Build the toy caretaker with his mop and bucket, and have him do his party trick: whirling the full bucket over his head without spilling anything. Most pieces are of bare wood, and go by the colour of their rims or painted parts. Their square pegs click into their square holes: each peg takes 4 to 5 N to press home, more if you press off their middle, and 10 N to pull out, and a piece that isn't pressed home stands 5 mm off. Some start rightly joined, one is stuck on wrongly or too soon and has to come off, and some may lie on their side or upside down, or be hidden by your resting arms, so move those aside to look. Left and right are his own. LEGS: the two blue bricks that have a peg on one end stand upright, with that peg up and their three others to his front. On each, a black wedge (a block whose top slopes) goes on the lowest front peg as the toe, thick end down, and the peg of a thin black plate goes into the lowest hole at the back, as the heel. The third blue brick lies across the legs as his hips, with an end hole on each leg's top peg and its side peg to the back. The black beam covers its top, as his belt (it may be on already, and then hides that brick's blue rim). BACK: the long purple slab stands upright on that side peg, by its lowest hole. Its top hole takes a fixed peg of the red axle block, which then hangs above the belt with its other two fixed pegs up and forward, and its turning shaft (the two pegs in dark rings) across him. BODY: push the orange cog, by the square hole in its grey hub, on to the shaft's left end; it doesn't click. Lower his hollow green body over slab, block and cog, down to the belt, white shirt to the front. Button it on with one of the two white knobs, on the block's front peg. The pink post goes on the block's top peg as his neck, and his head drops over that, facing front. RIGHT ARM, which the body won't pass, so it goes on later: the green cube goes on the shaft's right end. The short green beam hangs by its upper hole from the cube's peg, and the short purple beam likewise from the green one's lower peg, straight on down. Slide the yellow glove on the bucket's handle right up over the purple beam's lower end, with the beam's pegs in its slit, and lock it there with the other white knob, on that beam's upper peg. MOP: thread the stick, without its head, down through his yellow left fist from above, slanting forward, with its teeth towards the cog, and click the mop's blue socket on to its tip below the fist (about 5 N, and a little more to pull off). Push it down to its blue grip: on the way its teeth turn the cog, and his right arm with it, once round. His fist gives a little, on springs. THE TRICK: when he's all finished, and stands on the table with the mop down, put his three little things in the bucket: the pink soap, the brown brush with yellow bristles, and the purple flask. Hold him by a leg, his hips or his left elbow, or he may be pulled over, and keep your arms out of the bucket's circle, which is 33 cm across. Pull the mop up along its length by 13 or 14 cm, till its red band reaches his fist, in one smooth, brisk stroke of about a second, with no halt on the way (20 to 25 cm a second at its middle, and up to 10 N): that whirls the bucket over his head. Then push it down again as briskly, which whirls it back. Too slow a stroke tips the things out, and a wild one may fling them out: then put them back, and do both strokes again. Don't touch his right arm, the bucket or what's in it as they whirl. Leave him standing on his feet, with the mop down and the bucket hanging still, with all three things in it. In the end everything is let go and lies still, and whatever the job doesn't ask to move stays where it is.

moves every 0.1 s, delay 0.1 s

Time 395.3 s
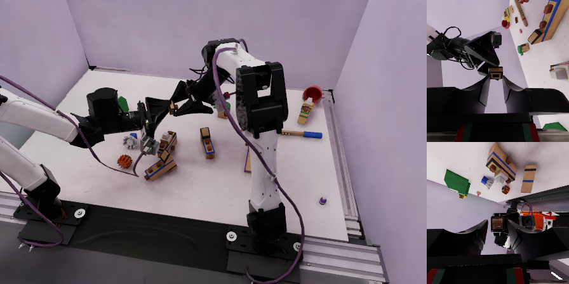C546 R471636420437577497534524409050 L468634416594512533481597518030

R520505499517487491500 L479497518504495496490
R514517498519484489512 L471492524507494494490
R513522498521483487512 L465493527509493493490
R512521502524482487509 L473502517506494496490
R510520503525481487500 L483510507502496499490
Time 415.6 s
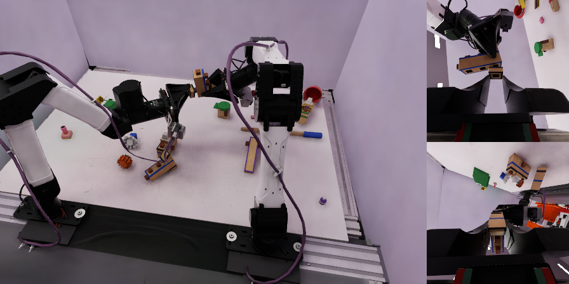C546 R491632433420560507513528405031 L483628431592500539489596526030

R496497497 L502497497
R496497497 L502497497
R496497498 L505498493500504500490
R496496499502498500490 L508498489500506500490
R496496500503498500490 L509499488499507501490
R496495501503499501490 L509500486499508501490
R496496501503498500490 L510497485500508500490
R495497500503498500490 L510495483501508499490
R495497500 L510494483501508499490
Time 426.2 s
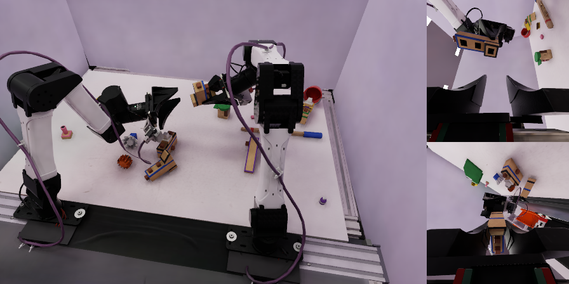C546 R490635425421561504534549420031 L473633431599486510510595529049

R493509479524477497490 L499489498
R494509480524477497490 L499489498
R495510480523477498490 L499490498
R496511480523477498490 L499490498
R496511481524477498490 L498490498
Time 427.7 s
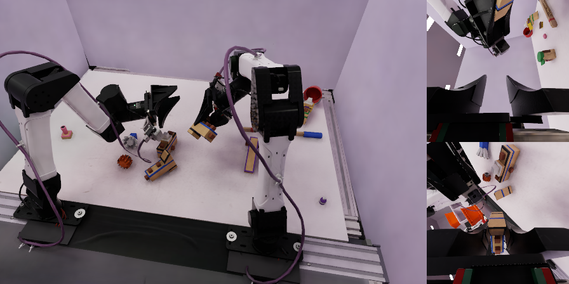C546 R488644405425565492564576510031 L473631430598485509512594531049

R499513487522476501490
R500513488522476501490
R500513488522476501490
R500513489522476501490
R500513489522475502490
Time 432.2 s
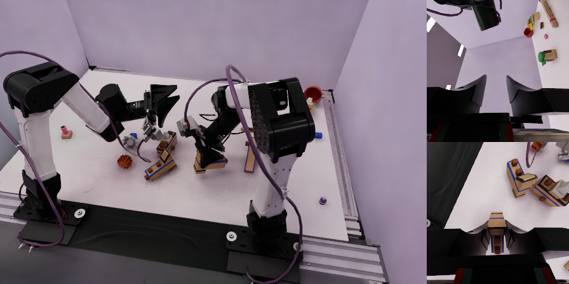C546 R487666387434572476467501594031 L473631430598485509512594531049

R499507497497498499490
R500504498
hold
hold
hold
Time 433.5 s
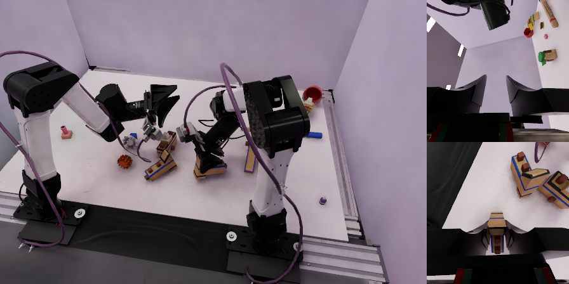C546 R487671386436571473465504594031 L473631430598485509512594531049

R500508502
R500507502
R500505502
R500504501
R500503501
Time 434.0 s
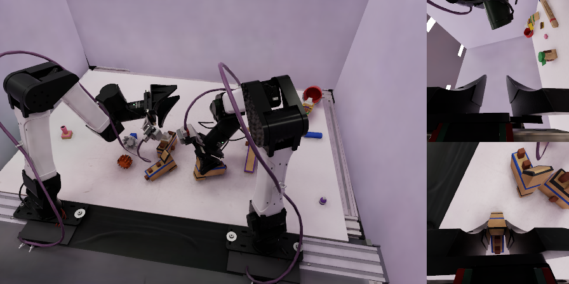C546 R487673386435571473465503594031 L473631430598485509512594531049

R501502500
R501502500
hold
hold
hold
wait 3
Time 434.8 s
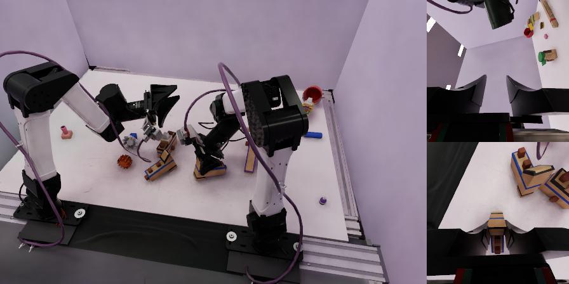C546 R487674386435571473465503593031 L473631430598485509512594531049

hold
R500503501
R500506501
R500506500
R500505500
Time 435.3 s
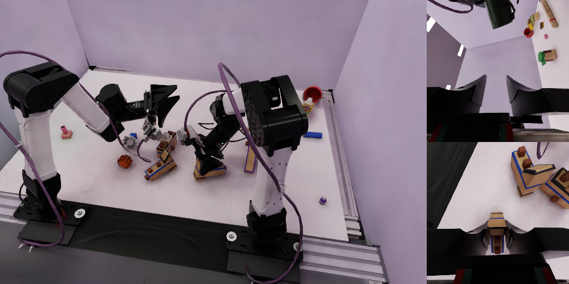C546 R487674386435571473465503593031 L473631430598485509512594531049

R501505498
R501505499
R501505499
R500505498
R500505498
R500505499
R501505499
R501505499499501500519
R501505499499501500519
R501504499499500500517
hold
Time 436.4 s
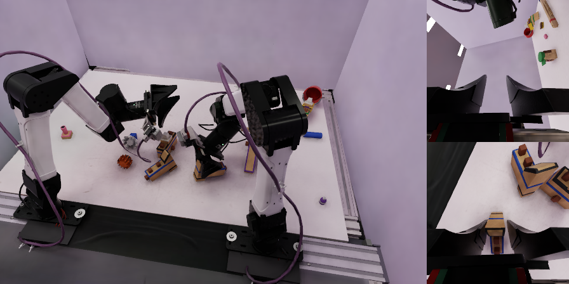C546 R487675386435571473465503593048 L473631430598485509512594531049

hold
hold
hold
R507491504 L504504506492499501512
R515483507 L508509513484498502512
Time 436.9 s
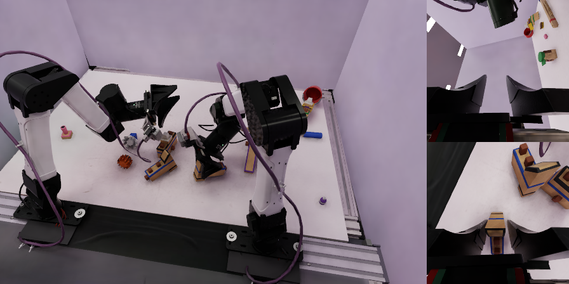C546 R487676386436571473464503593049 L473631430598485509512594531052

R524473513499505500500 L512513518478497503510
R529466519499509500500 L515514522474496504500
R523472513498508500500 L513509519479497503500
R516478511496512500500 L513511518478496503500
R510483510495516500500 L514513516476496503500
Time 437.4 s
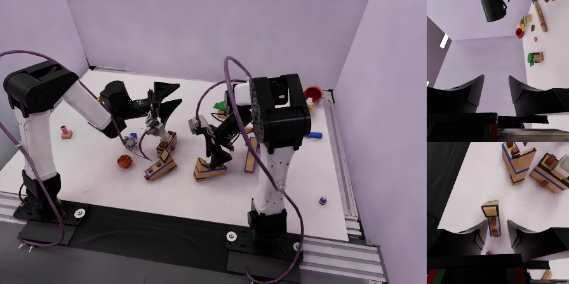C546 R496669392433571478473505596049 L474635436598491515508599508061

R509483515494521500500 L516513517473495503500
R510481521494526501500 L518513516472495503500
R509479525494528502500 L517515515471495504500
R507477527495529504500 L515517513471494504500
R505477528495529505500 L514517511470494505500
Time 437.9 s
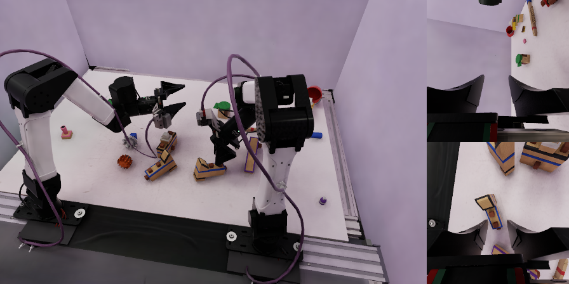C546 R501668395431571487498516599049 L478641442597500523505598479061

R504477528496530507500 L514517509470493505500
R502477528496530508500 L514516507470493504500
R502478528496530509500 L513514506471492504500
R500480525494529510500 L511513504472492504500
R499484521493528511500 L510513503472491504500
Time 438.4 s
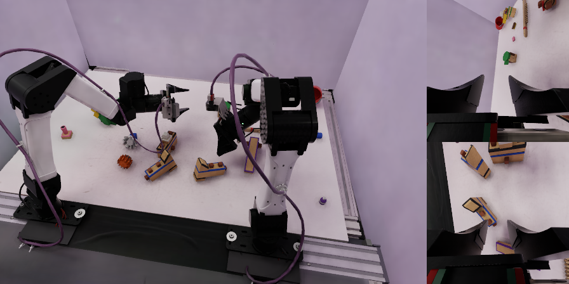C546 R503665403428569504527523594049 L480647445595512529504587451061

R497486519492528512500 L509512501472491504500
R495486519493528513500 L509511499472490504500
R493484521494527514500 L508509497473490504500
R492483522495527515500 L507508496473489504500
R491481522495526517500 L506508494474489505500
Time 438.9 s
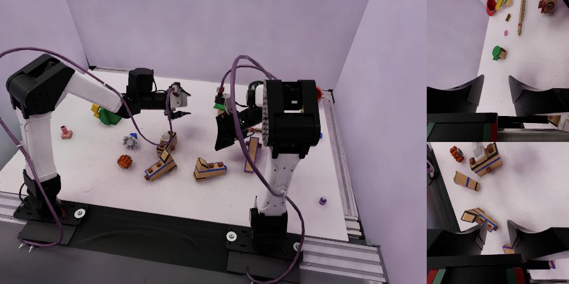C546 R503665408426564520554538575049 L481654447590528534508565425061

R491480522495526518500 L505506493474488505500
R491477522495525519500 L504505491474488505500
R491475522496524519500 L502504490475487505500
R491472521496523520500 L501503488475486505500
R492470520496522521500 L500502487476486505500
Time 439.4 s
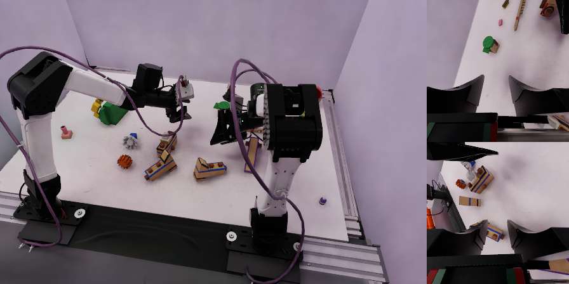C546 R500664412425556535565556551049 L481658446582544537518541411061

R492468519496521523500 L499499485476485505500
R492466518497520523500 L498498485477485505500
R493464515497518524500 L496496484478484506500
R493462514497517524500 L496494483478483506500
R494459513497516525500 L494493481479482507500
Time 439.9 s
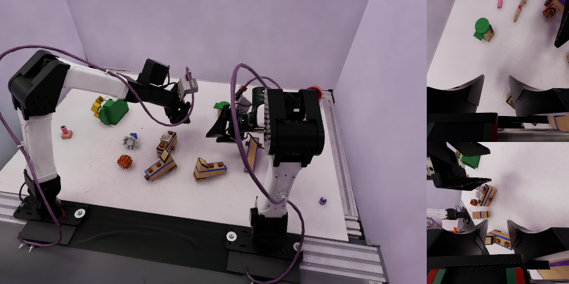C546 R498660415424545547561575527049 L478661442571560537533518407061

R494458511497515526500 L493491480480482507500
R495456508497514527500 L491491479480481507500
R496455506497513527500 L489490478481481508500
R497452504498512527500 L488487477482480508500
R498450502498510527500 L488486476483480508500
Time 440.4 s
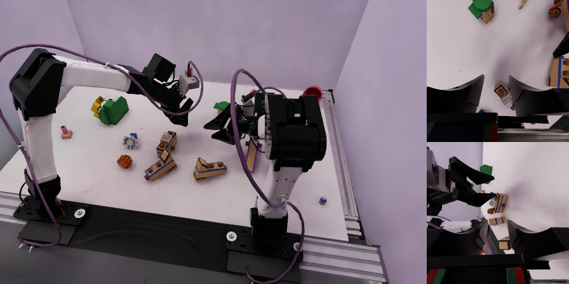C546 R496653415423531556541591506049 L474661437557574536553501415061

R498450499498509528500 L486486475483479509500
R499449496498507528500 L484485475484479509500
R500450492497506528500 L482485476485478510500
R501448490497505528500 L481486476486478511500
R502455493501503521500 L480488475487478511500
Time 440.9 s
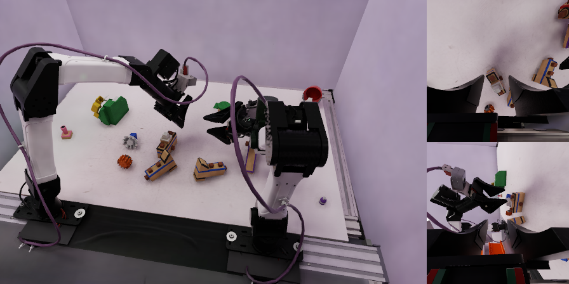C546 R495644413422516561512599490049 L468659430540586533573492432061

R502464496504502514500 L480490476488478512500
R502472499506501508500 L484493481491483510500
R502478500507501504500 L485495483493484510500
R502482500507501503500 L487497485494486509500
R502484499507501502500 L487497486495486509500
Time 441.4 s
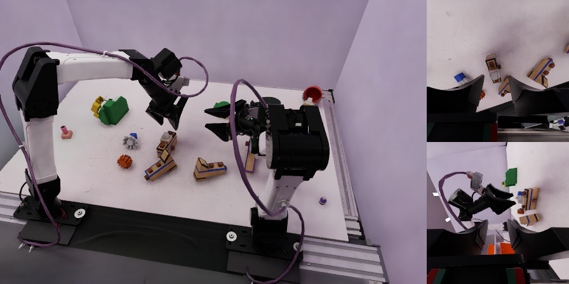C546 R495638412422509562501599487049 L462659425524593529587493451061

R502485499507501501500 L491496489496490507500
R502486499506501501500 L492494491498491506500
R502486499506501501500 L493494491498492506500
R502486499506501501500 L493494491498491507500
R502486499506501501500 L493494491498491507500
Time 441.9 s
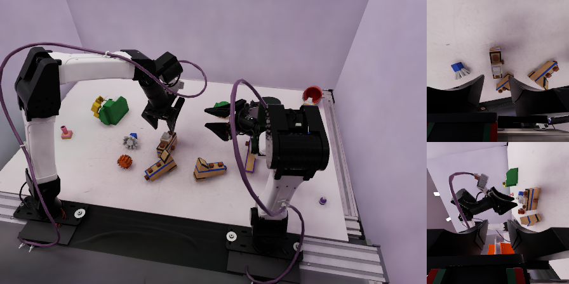C546 R495638412422508562500599488049 L459660422514595527593497463061

R502486499506501501500 L493495492498492507500
R502486500506501501500 L494494493499495506500
R502487500506501501500 L497493494500497504500
R502491500505501500500 L499492495501499503500
R502494500503501500500 L500491496
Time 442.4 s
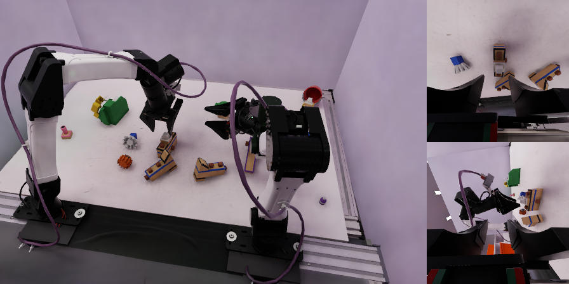C546 R495636412422506562500600490049 L457661421508596526595500470061

R501495500 L500491496
R501496500 L500491496
R501496500 L500491496
R501497500 L500491496
R501497500 L500491496
R501497500 L500491496
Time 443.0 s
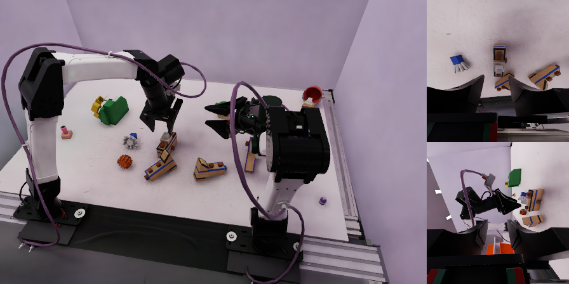C546 R495635412422505563500600492049 L457661421507596526596500471061

R501498500 L500492497
R501498501 L500494498
R501498501 L499497499
R501498501 L499498500
R501498501
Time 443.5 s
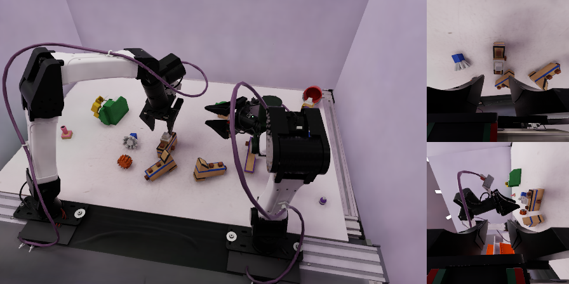C546 R495635412422505563500600492049 L457659420506596526595502470061

R501498501
R501498501
R501498501
R501498501
R501498501
R501498501
hold
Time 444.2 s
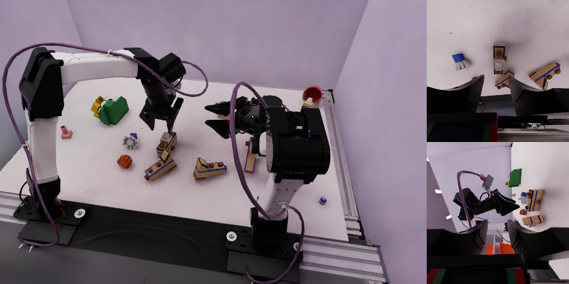C546 R495635412422505563500600492049 L457659420506596526595502470061

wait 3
L502509500
L503517500501501500500
L504522500
L504527502
L502527503
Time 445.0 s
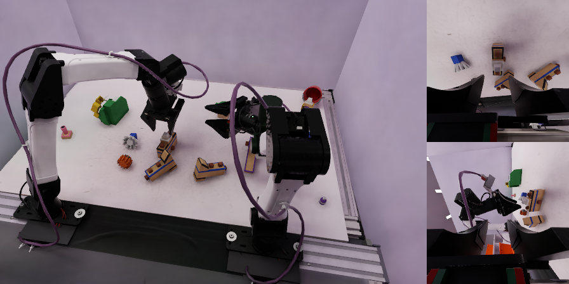C546 R495634412422504563500600493049 L458661420507596527595502469061

L502525504
L500523504
L499521504
L499521503
L498522504
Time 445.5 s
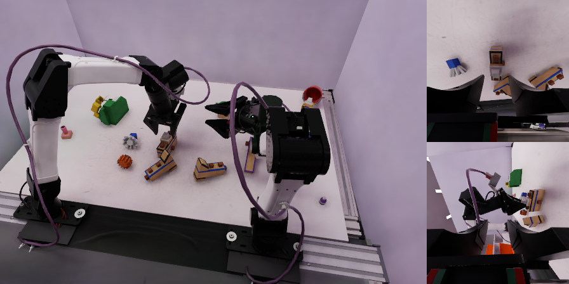C546 R495634412422504563500600493049 L459665421507596528595502469061

L497521503
L496518502
L496515501
L496513501
L496512501
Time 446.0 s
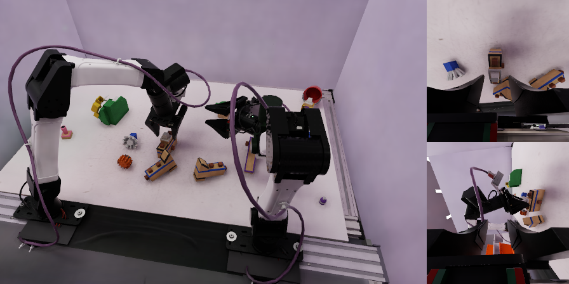C546 R495634412422504563500600493049 L460667421508596528595502469061

L495512500
L495512500
L495512500
L495512500
L495513500
L496511500
L498508500
L499504501
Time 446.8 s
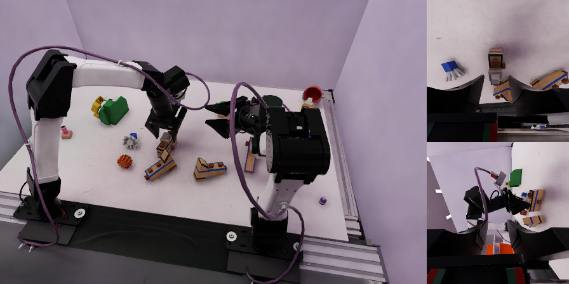C546 R495634412422504563500600493049 L459670421507596527595502469061

L499503501
L498503501
L498503501
L498503501
L498503500
L498503500
L498503500
L499502501
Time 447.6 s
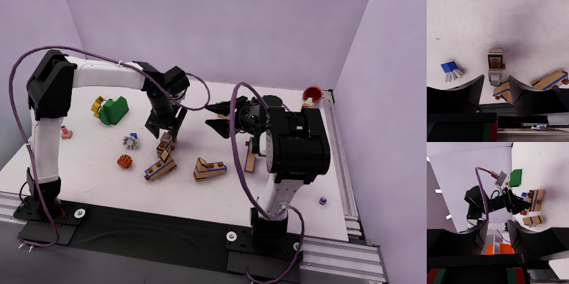C546 R495634412422504563500600493049 L459670421507596527595502469061

L499502501
L499502501
L499502501
L499502500
L498502500
L498501500
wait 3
L499500501500500500460
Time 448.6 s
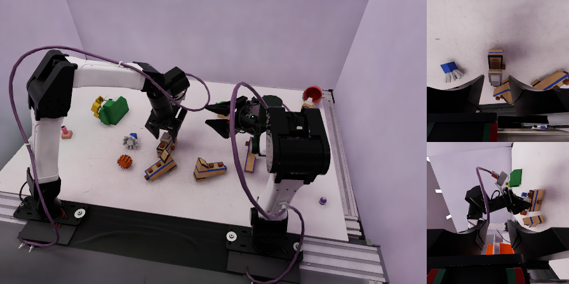C546 R495634412422504563500600493049 L459670421507596527595502468061

L499500501500500500460
L499500501500500500468
L500500500500500500490
L500500500500500500490
L500500500500500500490
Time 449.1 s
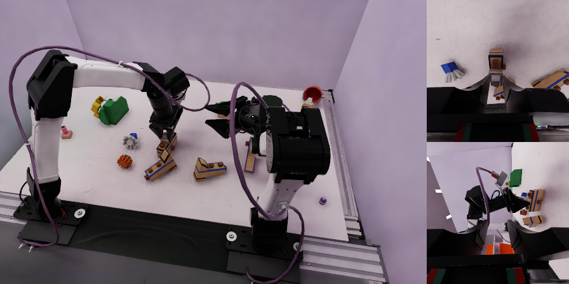C546 R495634412422504563500600493049 L459670421507596527595503468031

L500489501
L501478501
L498465507499498497490
L496452513498496493490
L494459523498494486490
L492470527496492480490
L501479523497492476490
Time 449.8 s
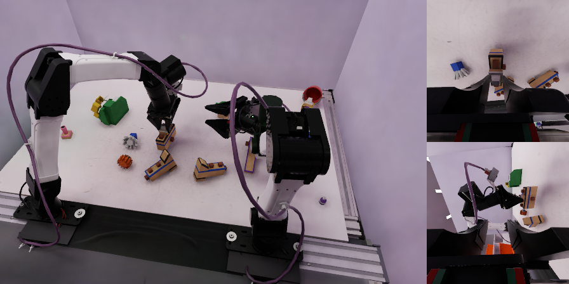C546 R495634412422504563500600493049 L457664426509596526596498473031

L515481520499492472490
L529481516500494469490
L539479516501493467490
L543475516501493465490
L543471518501492465490
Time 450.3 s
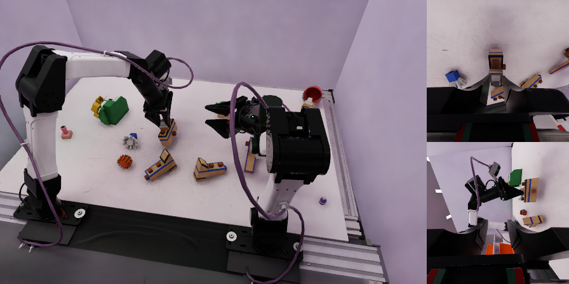C546 R495634412422504563500600493049 L459666434530592524595473485031

L543467517501493464490
L544463516500494463490
L543460514500495463490
L542456512499496463490
L540453509499498463490
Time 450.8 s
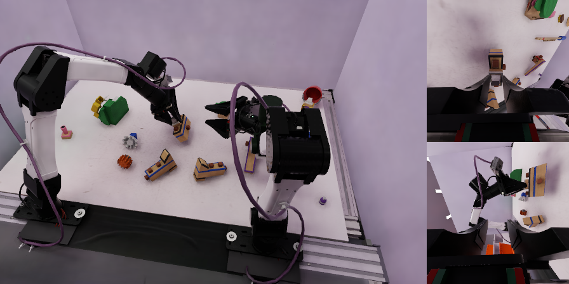C546 R495634412422504563500600493049 L469665438554580525583445496031

L538451507498499462490
L534449504498501462490
L530447502498503462490
L526444499498505463490
L523441496498507463490
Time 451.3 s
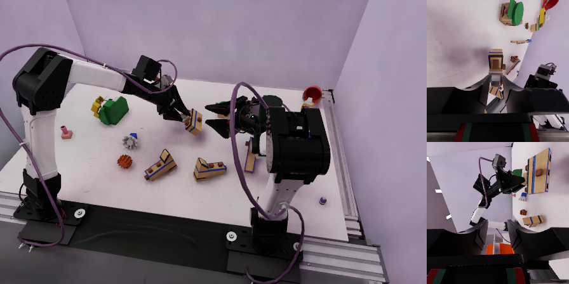C546 R495634412422504563500600493049 L478660439576560523561421504031

L518440491498510464490
L513440486498512464490
L507442480497515466490
L501443476498517467490
L495445470498520469490
